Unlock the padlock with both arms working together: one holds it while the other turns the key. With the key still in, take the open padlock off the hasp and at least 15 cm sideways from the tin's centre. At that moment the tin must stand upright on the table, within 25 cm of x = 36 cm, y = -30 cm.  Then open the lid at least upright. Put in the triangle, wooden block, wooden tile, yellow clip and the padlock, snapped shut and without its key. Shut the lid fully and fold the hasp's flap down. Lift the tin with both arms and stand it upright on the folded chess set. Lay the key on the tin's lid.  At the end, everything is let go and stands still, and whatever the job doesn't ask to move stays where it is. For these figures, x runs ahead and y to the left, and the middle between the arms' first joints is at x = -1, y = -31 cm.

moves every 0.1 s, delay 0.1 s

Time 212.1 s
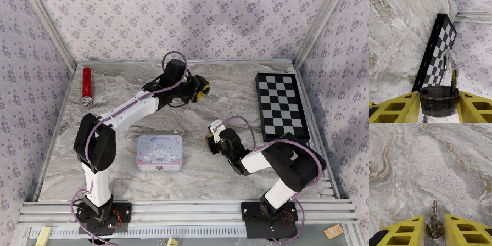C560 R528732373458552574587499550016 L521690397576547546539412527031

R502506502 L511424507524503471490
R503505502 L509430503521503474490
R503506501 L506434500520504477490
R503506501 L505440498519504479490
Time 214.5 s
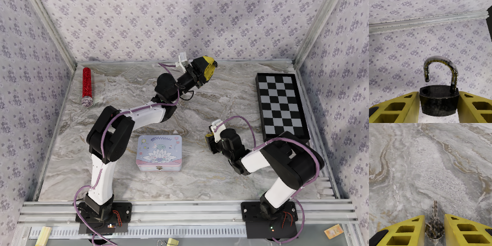C560 R528732374458551575587499550016 L528663406579464549473407475031

R501505498 L498485490514501487490
R501505498 L498482490514501488490
R501504498 L497479490513501489490
R501504498 L497478491512500490490
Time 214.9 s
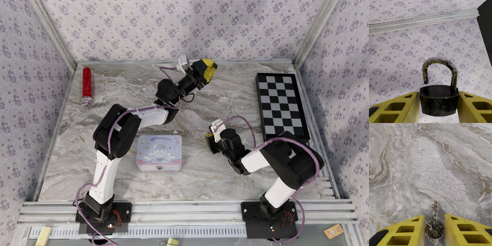C560 R528732374458551575587499550016 L528665406577456546467410470031

R501504498 L498480491510500491490
R501505498 L499482492509500492490
R501505498 L499485493508500493490
R501504498 L499486493507500494490
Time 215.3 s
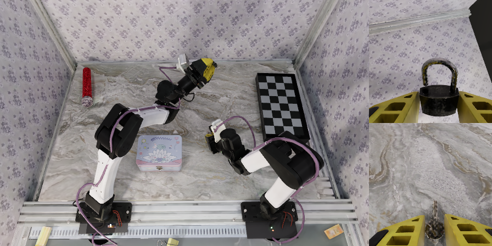C560 R528732374458551575587499550016 L527663406575452545465413466031

R502504498 L499487493506501495490
R502504498 L499487493506501495490
R502504498 L500487493506501495490
R502504498 L500487493506501495490
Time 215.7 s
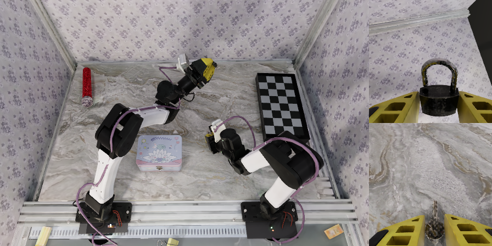C560 R528732374457551575587500550016 L527663406575451545464413466031

R502504498 L500487493507500495490
R501504498 L500487493507500495490
R502504498 L501487493507500495490
R502504498 L500487493507500495490
R501504498 L500487493507500495490
R501504498 L499487494507500495490
R502504498 L499487494507500495490
R502504498 L500488493506500495490
R501504498 L500488493506500495490
R501504498 L500487493506500495490
R502504498 L499488494506500495490
R502504498 L500488494506500495490
R501504498 L500487494507500495490
R502504498 L500488494507500495490
R502504498 L499488494507500495490
R502504498 L500488493506500496490
R501504498 L500488493506501496490
R501504498 L500488493508501494490
R502504498 L500488493510500492490
R502504498 L501488493512501490490
R501504498 L500489493512500489490
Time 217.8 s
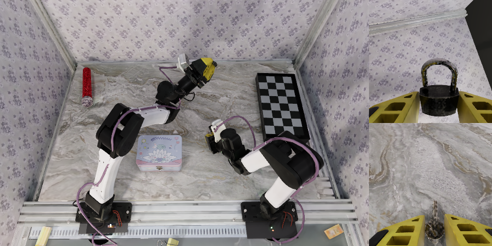C560 R528732374457551575587500550016 L527662406574449544463414465031

R501504498 L498487492511500489490
R501504498 L497485490511500489490
R501504498 L497483490511500490490
R502504498 L497485490510501491490
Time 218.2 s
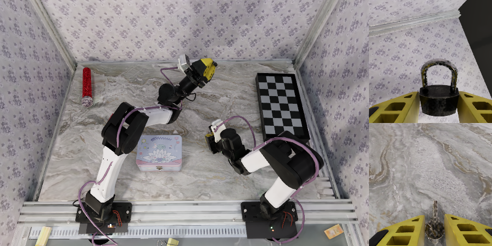C560 R528732374457551575587500550016 L528662407571443542458418460031

R501504498 L498488490508501493490
R501504498 L499490491507501494490
R501504498 L499490492506500494490
R501504498 L500491492506500495490
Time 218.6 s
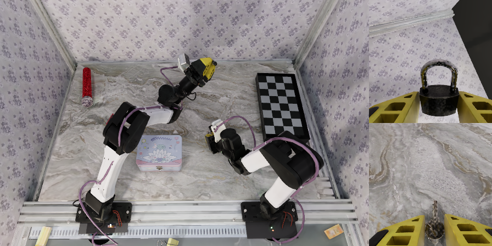C560 R528732374457551575587500550016 L527661406569440540456421457031

R501504498 L500492492505500495490
R501504498 L500492492505501495490
R501504498 L500493492505501496490
R501504498 L501493492505501496490
R501503498 L501493492505501496490
R501503498 L501493492505501496490
R501503498 L501493492505501496490
R502503498 L501493492505501496490
R501503498 L501493492505501496490
